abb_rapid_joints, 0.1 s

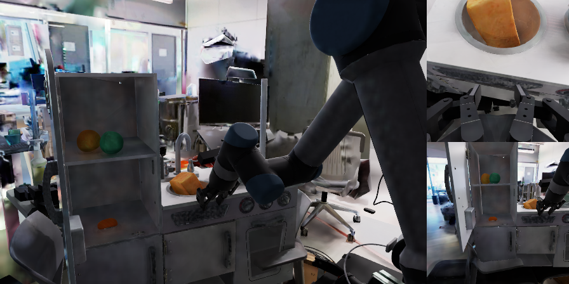R joints -190 -65 119 -179 -93 -3, 646 8 265, 55 -15 -82, -16 -98 7, 48. Camera -11 604 642, 72 -66 -21, -68 -74 0
MoveAbsJ [-190.0,-64.6,118.7,-178.7,-93.2,-3.0], vmax, fine, tool0;
g_MoveTo 47.9;

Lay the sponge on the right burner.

MoveAbsJ [-187.1,-67.8,113.5,-174.7,-97.5,-10.1], vmax, fine, tool0;
g_MoveTo 66.9;
